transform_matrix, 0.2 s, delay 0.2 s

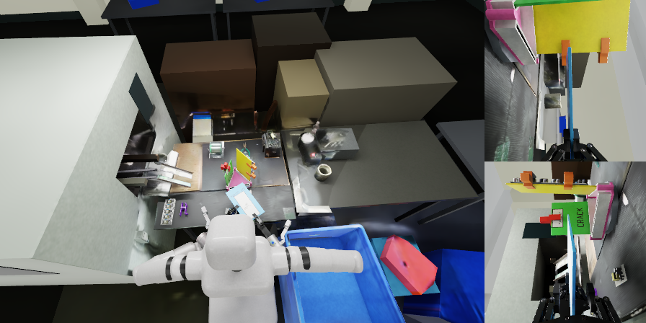R 268 -107 128, 86 51 0, 0 -1 -100, 35. L 334 -8 129, 71 -70 0, 0 0 100, 4. Camera -110 -30 1330, 53 -2 -85, -6 -100 -2
right matrix: 0.512 -0.001 0.859 0.268 -0.859 -0.006 0.512 -0.107 0.004 -1.000 -0.004 0.128; gripper: 0.035
left matrix: 0.700 0.000 0.714 0.334 0.714 -0.003 -0.700 -0.008 0.003 1.000 -0.002 0.129; gripper: 0.004

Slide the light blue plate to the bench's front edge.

right matrix: 0.511 0.001 0.860 0.269 -0.860 0.000 0.511 -0.106 0.000 -1.000 0.001 0.129; gripper: 0.000
left matrix: 0.700 0.001 0.714 0.334 0.714 -0.003 -0.700 -0.008 0.001 1.000 -0.003 0.129; gripper: 0.000
